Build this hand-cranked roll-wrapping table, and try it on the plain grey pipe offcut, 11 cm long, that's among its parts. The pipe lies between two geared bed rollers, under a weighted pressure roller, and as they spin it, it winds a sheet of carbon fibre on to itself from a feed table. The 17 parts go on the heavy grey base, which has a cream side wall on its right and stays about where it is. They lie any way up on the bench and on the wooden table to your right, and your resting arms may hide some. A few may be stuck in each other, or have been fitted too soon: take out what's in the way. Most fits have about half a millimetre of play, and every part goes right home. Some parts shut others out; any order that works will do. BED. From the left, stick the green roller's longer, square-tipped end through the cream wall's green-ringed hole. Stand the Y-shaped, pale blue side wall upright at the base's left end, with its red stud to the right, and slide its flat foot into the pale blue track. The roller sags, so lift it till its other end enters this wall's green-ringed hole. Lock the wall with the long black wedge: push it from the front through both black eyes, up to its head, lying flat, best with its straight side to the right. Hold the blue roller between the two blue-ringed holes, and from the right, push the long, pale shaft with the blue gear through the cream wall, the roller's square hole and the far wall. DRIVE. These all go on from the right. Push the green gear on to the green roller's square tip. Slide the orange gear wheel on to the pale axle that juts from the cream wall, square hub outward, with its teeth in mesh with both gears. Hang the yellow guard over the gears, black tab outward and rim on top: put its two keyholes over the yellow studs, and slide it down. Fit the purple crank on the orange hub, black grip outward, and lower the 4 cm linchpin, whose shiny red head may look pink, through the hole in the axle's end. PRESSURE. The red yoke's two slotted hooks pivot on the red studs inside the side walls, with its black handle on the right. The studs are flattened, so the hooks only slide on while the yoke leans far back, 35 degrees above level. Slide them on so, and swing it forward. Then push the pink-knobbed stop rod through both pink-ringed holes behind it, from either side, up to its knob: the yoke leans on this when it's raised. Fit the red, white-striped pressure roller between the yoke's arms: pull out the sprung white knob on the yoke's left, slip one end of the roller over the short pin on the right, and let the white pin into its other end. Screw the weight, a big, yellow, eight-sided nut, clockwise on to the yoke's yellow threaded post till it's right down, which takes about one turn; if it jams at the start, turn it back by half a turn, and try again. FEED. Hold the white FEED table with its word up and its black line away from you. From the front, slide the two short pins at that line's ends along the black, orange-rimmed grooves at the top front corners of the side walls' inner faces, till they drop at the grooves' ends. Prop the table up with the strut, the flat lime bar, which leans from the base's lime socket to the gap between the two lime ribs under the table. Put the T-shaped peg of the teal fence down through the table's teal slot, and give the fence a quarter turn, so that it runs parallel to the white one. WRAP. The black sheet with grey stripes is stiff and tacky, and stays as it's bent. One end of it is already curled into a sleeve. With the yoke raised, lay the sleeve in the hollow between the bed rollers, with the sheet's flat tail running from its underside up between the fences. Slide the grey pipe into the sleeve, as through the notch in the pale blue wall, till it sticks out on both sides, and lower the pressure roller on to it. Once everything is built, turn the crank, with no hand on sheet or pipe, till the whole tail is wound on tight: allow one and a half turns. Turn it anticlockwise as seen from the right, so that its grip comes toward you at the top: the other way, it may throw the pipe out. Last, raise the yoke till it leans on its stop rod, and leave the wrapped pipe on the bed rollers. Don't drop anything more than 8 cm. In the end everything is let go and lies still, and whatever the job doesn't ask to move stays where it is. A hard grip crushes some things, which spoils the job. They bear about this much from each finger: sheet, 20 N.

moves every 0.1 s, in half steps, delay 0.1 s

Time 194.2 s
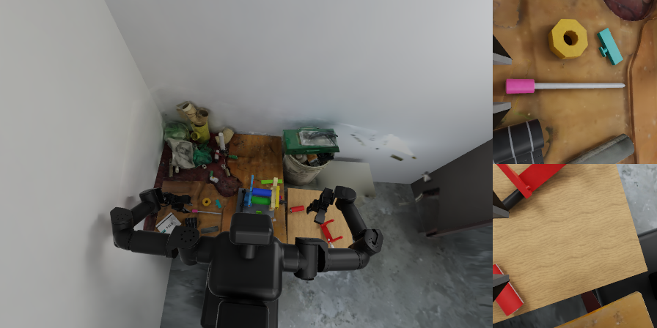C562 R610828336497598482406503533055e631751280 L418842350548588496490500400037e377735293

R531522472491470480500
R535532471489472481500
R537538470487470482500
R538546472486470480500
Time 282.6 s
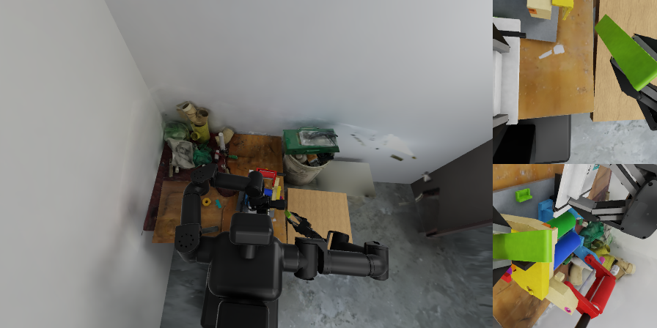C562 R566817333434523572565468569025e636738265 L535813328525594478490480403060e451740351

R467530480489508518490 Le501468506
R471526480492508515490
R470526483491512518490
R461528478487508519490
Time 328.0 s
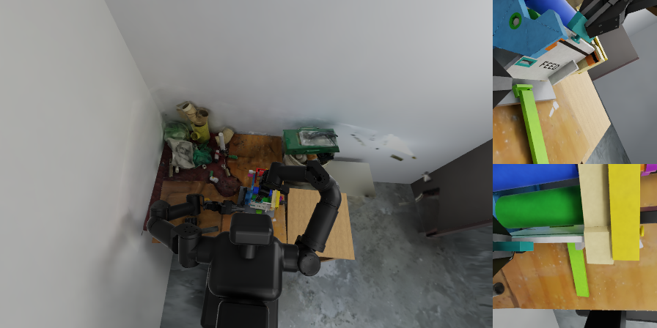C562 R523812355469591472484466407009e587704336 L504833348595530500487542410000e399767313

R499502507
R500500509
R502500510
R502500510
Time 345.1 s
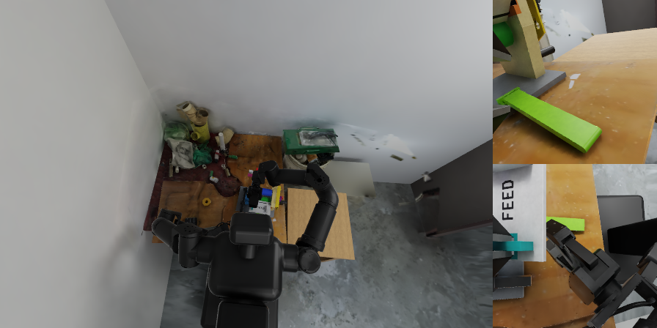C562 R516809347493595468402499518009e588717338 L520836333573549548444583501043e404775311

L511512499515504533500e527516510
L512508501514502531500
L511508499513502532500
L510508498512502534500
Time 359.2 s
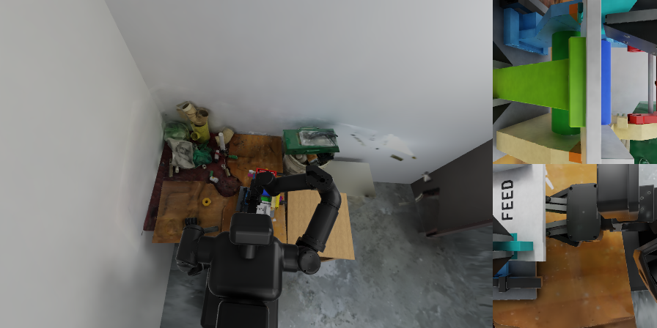C562 R515812345497600491402499518009e590713337 L528839345518528594598500481026e440800269

Le496502515
Le496502515
hold
hold
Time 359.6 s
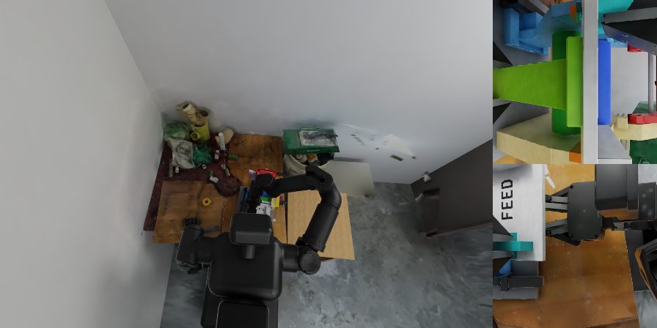C562 R515812345497600491402499518009e590712337 L528839345518528594598500481026e440800270

hold
R500500500500500500514
R500500500500502500514
R498500501500502500511
hold
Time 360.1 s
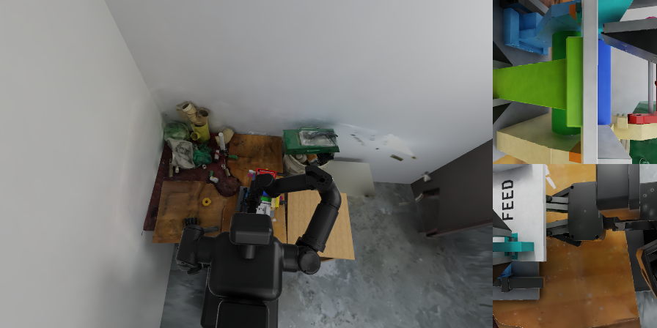C562 R516812345498600491402499519021e590712337 L528839345518528594598500481026e440800270

R498482501
R499464503
R502448519 L502500499500500500517
R505442531 L504500498500500500517e496502520
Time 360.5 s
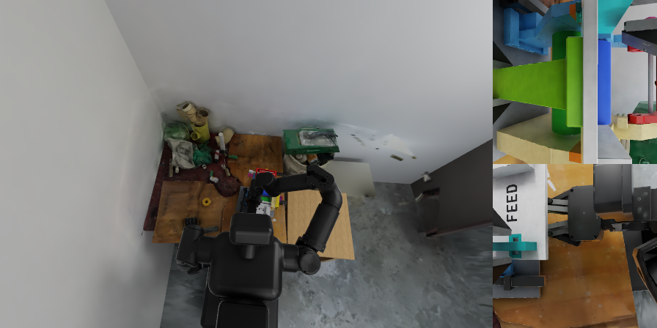C562 R516806346498600490402500518021e592710335 L528839345518529594598500481028e440800270

R527450538505502511500 L502498499500500500513e495502522
R546462538507502519500 L500494504
R537482523503502512500 L497494503
R543496516505502515500 L497492495
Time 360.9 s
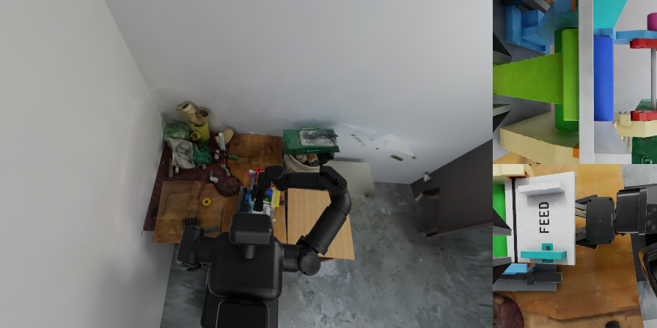C562 R522798352490599493402491519021e602707329 L529840345518529594598501481041e439800272

R559500512509500524500 L496492486
R566502514506504523500 L497494484
R560502510505504524500 L494494483
R566502514507504525500 L493492481
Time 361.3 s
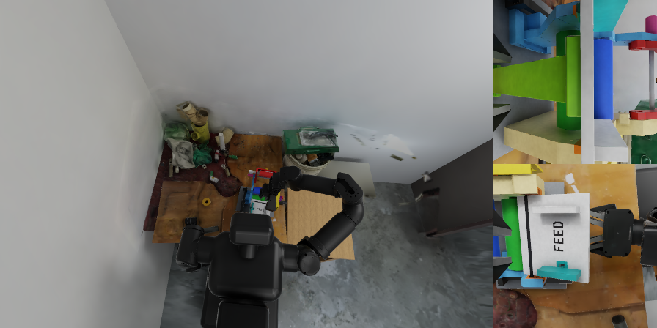C562 R533798355472596499405472517021e615710319 L528839342518529594598501481041e438800271

R564504514506504522500 L496492482
R561504513506504523479 L497492484e491498504
R567504515508504527479 L496492482e491498504
R565506512504504522489 L498492486
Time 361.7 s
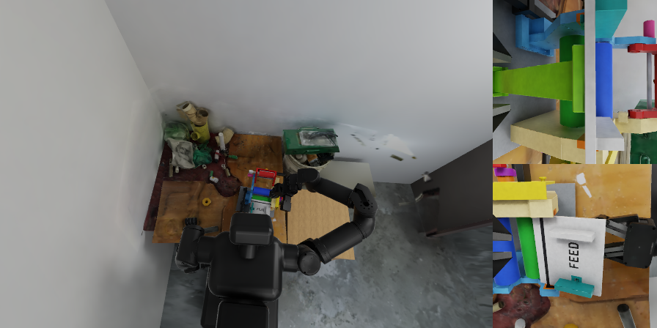C562 R546798357454589505413454515000e626715307 L527838339518529594598501481041e437799270

R564506514504504522500 L498494492
R568504517508502527500 L498496496
R565504516506504523500 L498496501
R535502508502504510500 L473494504502514499500
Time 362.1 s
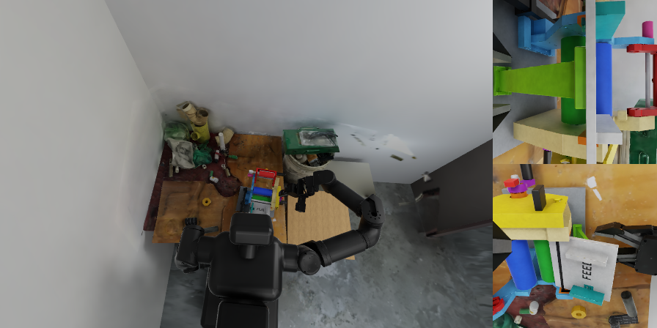C562 R558799360439579509422439513000e630719299 L527838337518529594598501481041e432798271

R511502504 L446492507502528499500
L430494511501534502500
L436488510500534500500
L436488510502534499500
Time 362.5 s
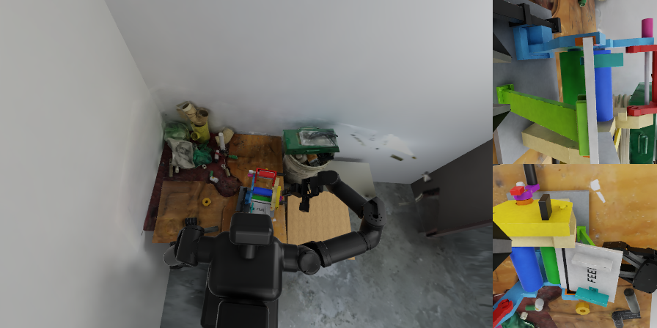C562 R560799360439579509423438514000e631720298 L516837338540529587591500458041e416792276

L436490510503534501500
L460494508501518502500
L469492505504518509500
L471490498504528514500
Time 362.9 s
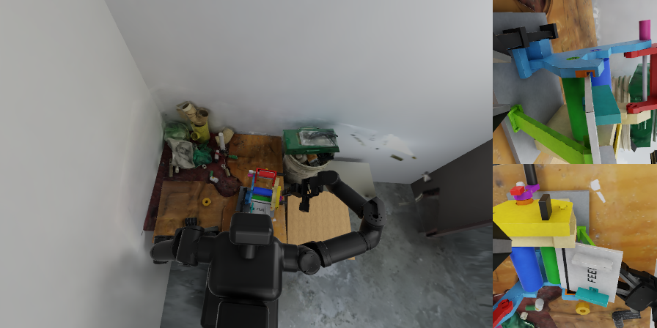C562 R560799360439579509423438514000e631720298 L507836339555530578581502441041e402783281

L471496505503518512500
L480494500505514515500e474472506
L481494493506522522500e468464508
L483492501506514513500
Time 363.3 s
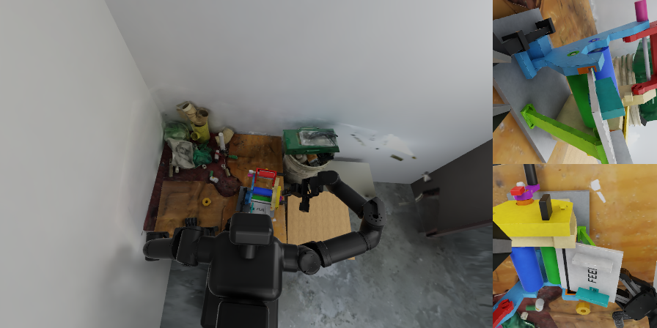C562 R560799360439579510423438514000e631720297 L502836338563536569570514430041e395776284

L486490504506512513540
L486494498506516517540
L485492500507516515536
L491494500503508507517
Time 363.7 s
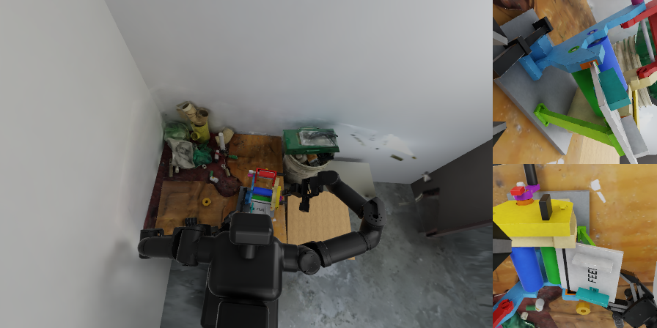C562 R560799360439579510423438514000e631720297 L498836338566540564560524424082e390771286

L494494501503506507507
L493496499502510510500
L491494500502512510500
L490494498504510509500
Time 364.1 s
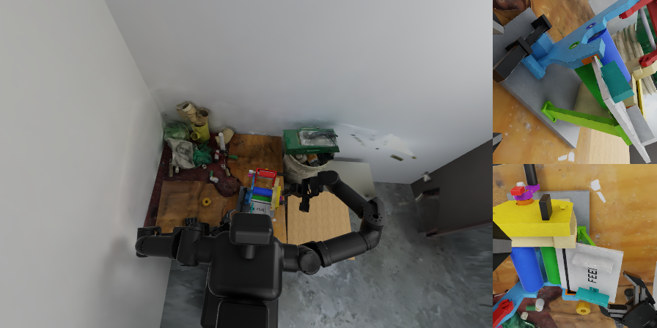C562 R560799360439579510423438514000e631720297 L497835337567543561553529421089e388767287

L490494498504510509500
L495496498503506505500
L499496503
hold
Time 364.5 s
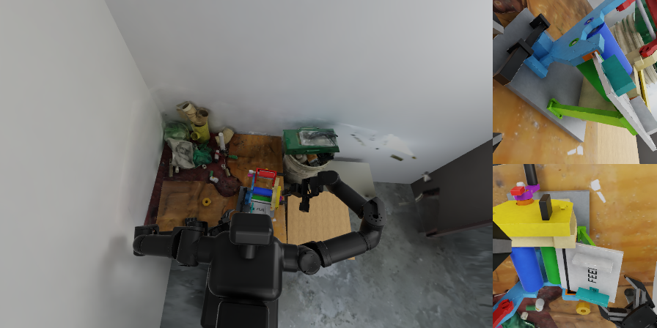C562 R560799360439579510423438514000e631720297 L495835337568545558549532419089e386764288

hold
L490496498503512512500
L480496496506522523500
L475492498510524526500
L476492496509526524500
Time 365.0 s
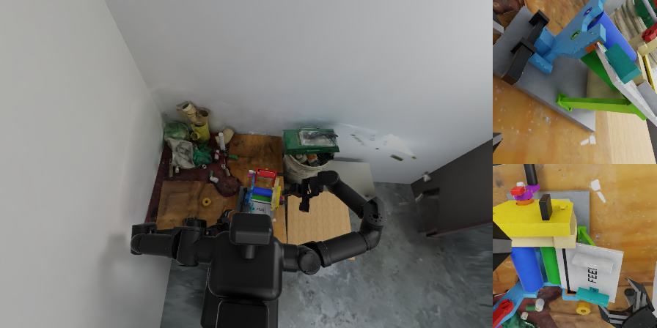C562 R560799360439579510423438514000e631720297 L492835336568552552533541415089e384760289

L473492495507526525500
L474492497507524525500
L476492496507526525500
L476492496510526526500
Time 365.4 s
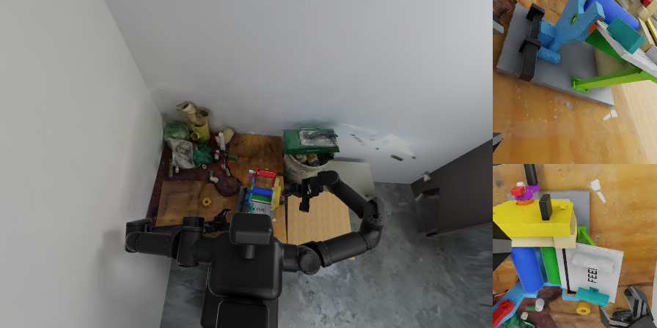C562 R560799360439579510423438514000e631720297 L486834334565564540503550414089e381752291

L474492497510524526500
L475492494507524525500
L474492497507526525500
L474494497507526525500
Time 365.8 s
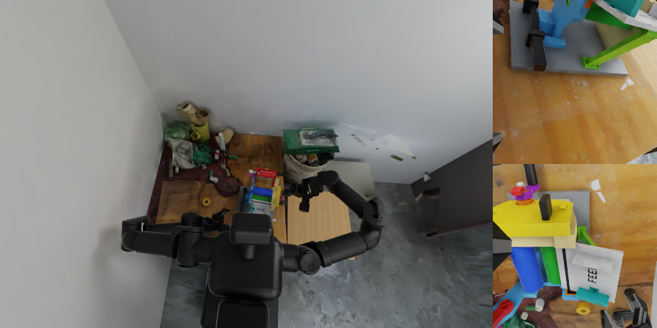C562 R560799360439579510423438514000e631720297 L481834333559573533480553418089e379748291

L474494497507526525500
L476494496507526525500
L474494497509524524500
L471494494509524524500
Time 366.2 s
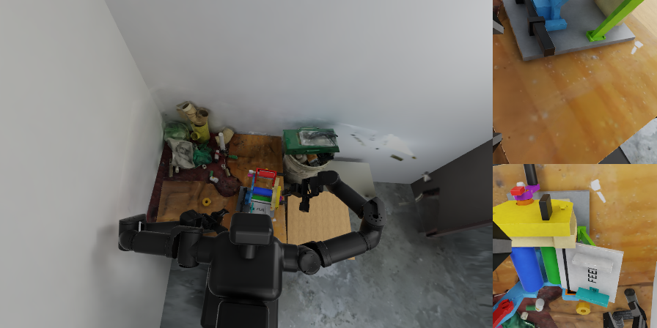C562 R560799360439579510423438514000e631720297 L475833332550583527455551427089e378744291

L466496494507526525500
L463498495507526525500
L454500497507526525500
L448502498507526525500
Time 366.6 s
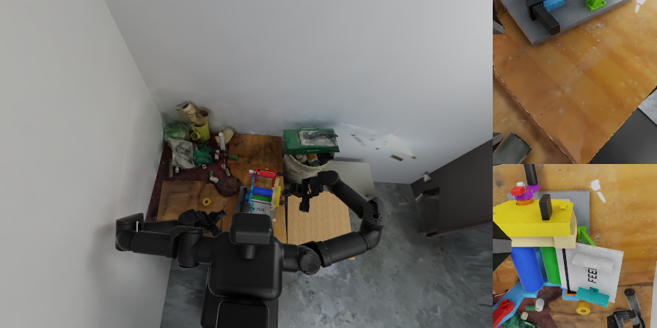C562 R560799360439579510423438514000e631720297 L467833330538590522432544441089e377739291

L436504501508524527500
L431506503508524527500
L427508503507524525500
L425510504509522524500
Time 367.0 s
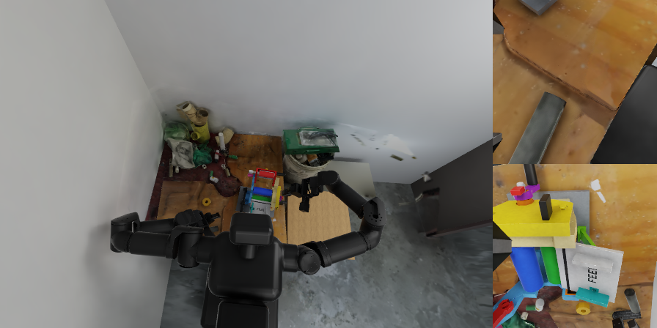C562 R560799360439579510423438514000e631720297 L453835329525594522415532457089e376733289

L447506505506514517500
L447508500504516518500
L435508502506522522500
L445506501504514518500
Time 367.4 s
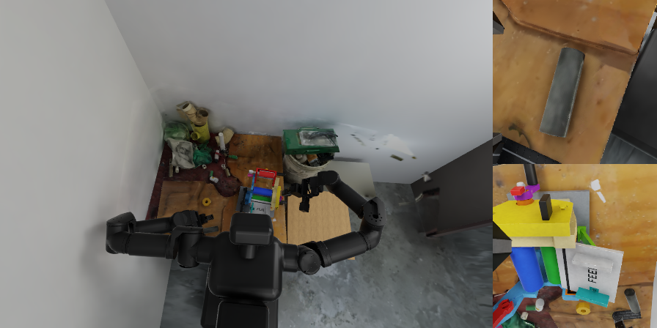C562 R560799360439579510423438514000e631720297 L441836330514596523407521471089e375728287

L448506502505514515500
L445508499506516517500
L445508501506514517500
L471504498502508510500
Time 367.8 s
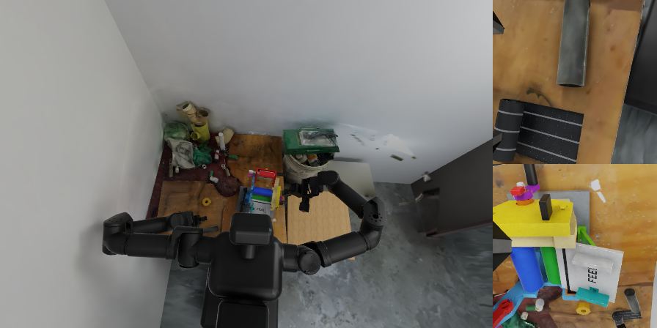C562 R560799360439579510423438514000e631720297 L430838330505596526402510482089e375723286

L475504498502506508500e501486506
L473504499502508508500
L473504499502508508500
L478502499501508506500
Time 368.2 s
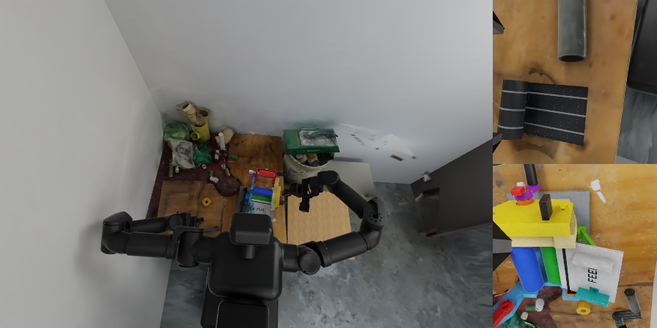C562 R560799360439579510423438514000e631720297 L426838330501596527401505487089e375721286

L482502499501506506500
L486502502503504505500
L487502501
L487502500500502504500
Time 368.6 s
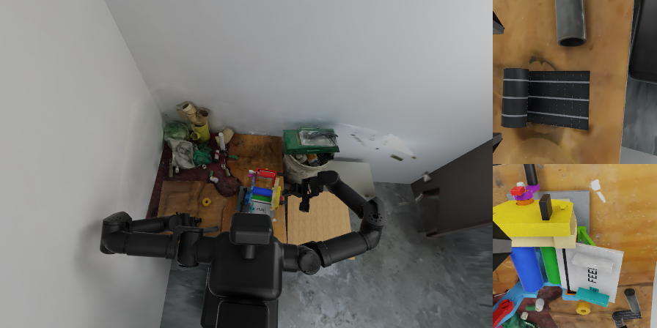C562 R560799360439579510423438514000e631720297 L423839330499596528401502490089e375721286

L487502500500504504500
L488502499500504504500
L492500502
L496500502
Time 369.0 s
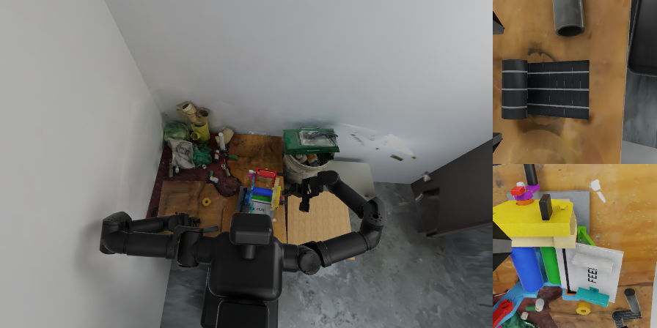C562 R560799360439579510423438514000e631720297 L421839329497596528400500492089e375720286

hold
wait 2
L494516505
L491530509497500499500
L494532507
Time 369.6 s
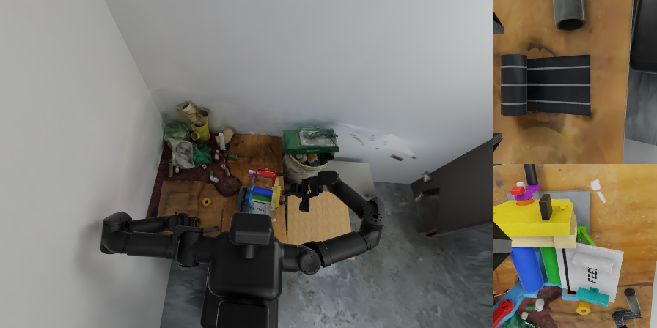C562 R560799360439579510423438514000e631720297 L420842330497596527400499492089e375722287

L497526508499498498500
L500518504
L502516504
L502514504
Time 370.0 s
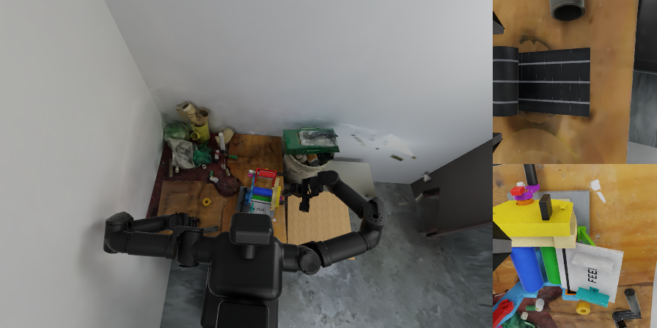C562 R560799360439579510423438514000e631720297 L419846332497596527400499491089e375726287

L503514501
L503512501
L503512501
L503512501
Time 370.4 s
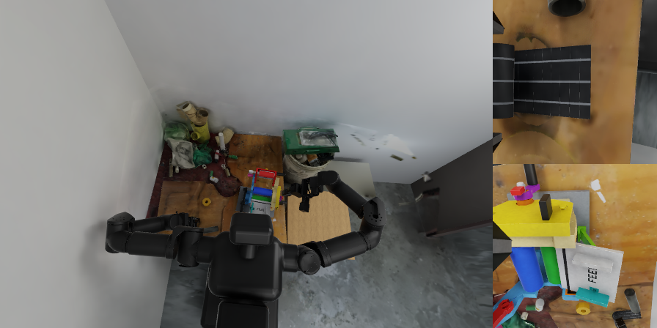C562 R560799360439579510423438514000e631720297 L419848332497596527400499491089e375729288

L503512501
L502506499499500498495
L502502499499500498495
L502502499499500498494
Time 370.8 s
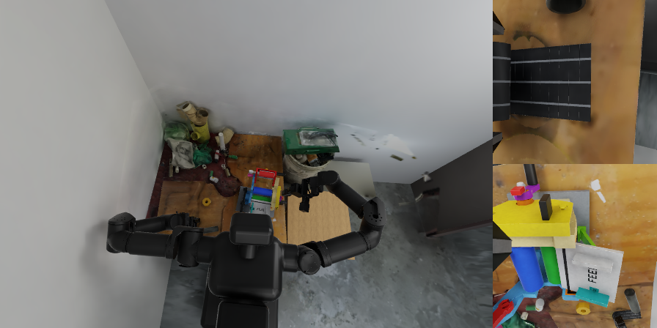C562 R560799360439579510423438514000e631720297 L419850333498596527400500491085e376730288

L502502499500500500494
L502500499500500500494
L504500498499500498494
L504500498499500498494
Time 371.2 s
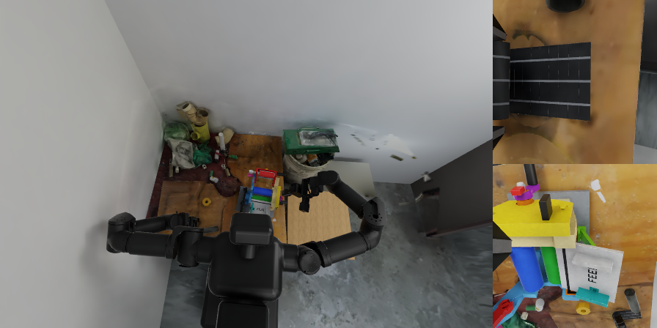C562 R560799360439579510423438514000e631720297 L419850333498596527400500491078e376730288

L502500499500500500494
L500500500500500500494
L500500500500500500494
L500500500500500500494
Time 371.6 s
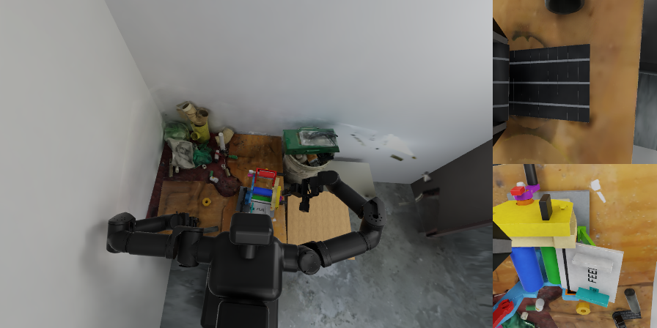C562 R560799360439579510423438514000e631720297 L419850333498596527400500491070e376730288

L500500500500500500494
L500500500500500500495
L500500500500500500495
L500500500500500500507
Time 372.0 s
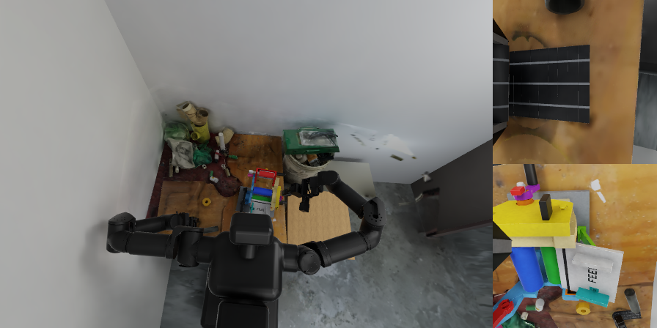C562 R560799360439579510423438514000e631720297 L419850333498596527400500491070e376730288

hold
hold
hold
L505474502
L509448505498498496500
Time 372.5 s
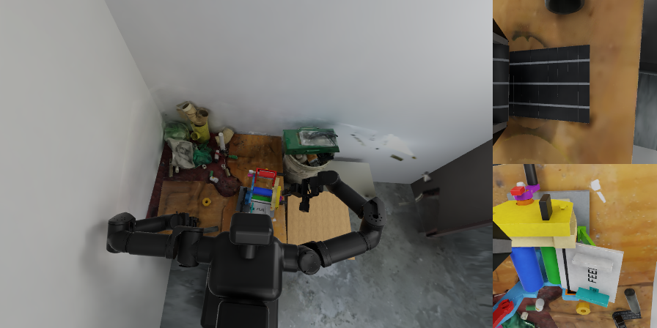C562 R560799360439579510423438514000e631720297 L419848332498597526400500491070e376728288

L538432529499492483500
L568432548500488471500
L582432557501488469500
L582434557498488468500
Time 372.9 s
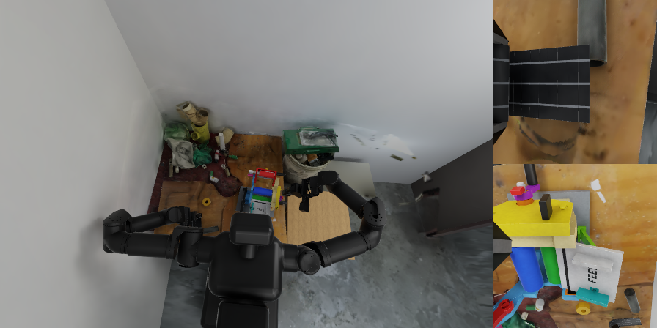C562 R560799360439579510423438514000e631720297 L431835338512596524403517483070e375724288

L584434558498492468500
L582434559500494471500
L582434559499496474500
L583436556497498475500
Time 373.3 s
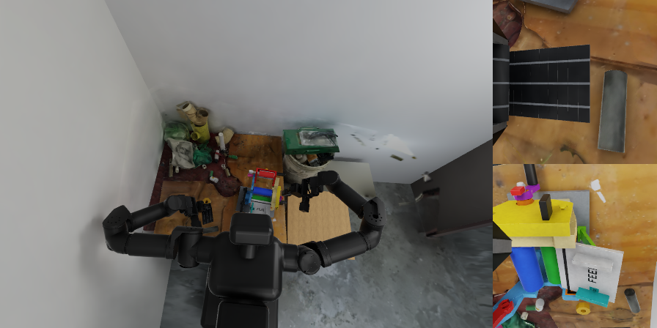C562 R560799360439579510423438514000e631720297 L449822348532592521410537477070e376728291

L585436555498502477500
L585434551497504479500
L586432548494506483500
L586432548494508487500
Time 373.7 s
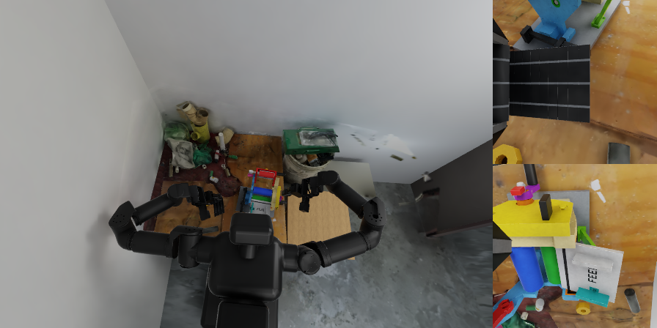C562 R560799360439579510423438514000e631720297 L466810357545588515415548477070e380740299

L588430543493512494500e552590569
L590428537491516500500e568588581
L586446528494518505500
L575464520497520512500
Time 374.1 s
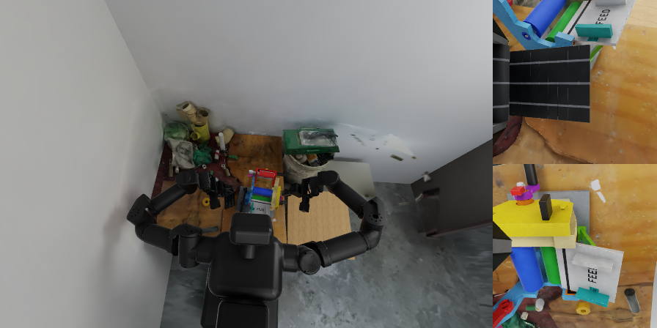C562 R560799360439579510423438514000e631720297 L484798363545589504412545483070e392755313

L568478508498518514500
L567494506498516514500
L570512503499516516500
L572520502499516518500
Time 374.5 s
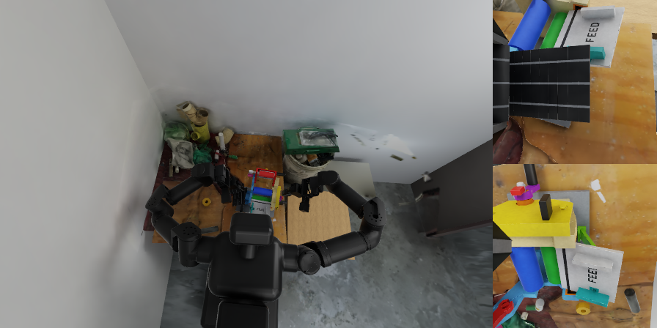C562 R560799360439579510423438514000e631720297 L497797364534594498406534494070e406761327

L547512500499510512500
L545514501499508512500e545486539
L554520503499512518500e562478548
L568520499500516520500
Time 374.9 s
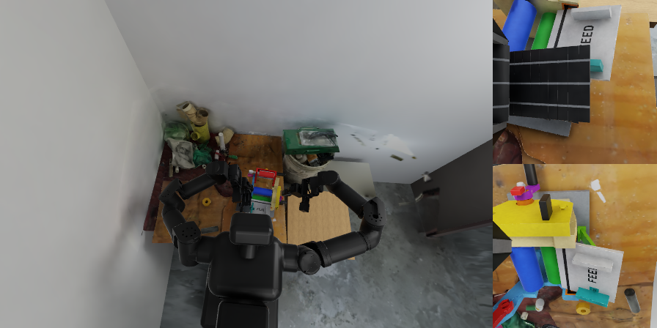C562 R560799360439579510423438514000e631720297 L508801364524597494403524502070e419761336

L543514502501510511500
L545514501501510511500
L553518504500512515500e569464539
L558518497499514516500e571454540
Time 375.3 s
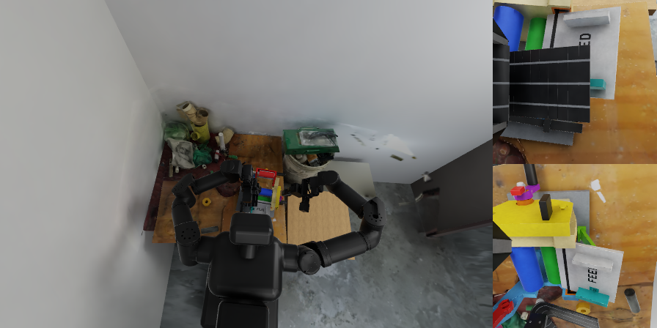C562 R560799360439579510423438514000e631720297 L520804363514599492402515511070e433758343

L540514506500508515500
L523508502502504508500
L515510500500504504500e522472514
L516516501500504504500e525468515
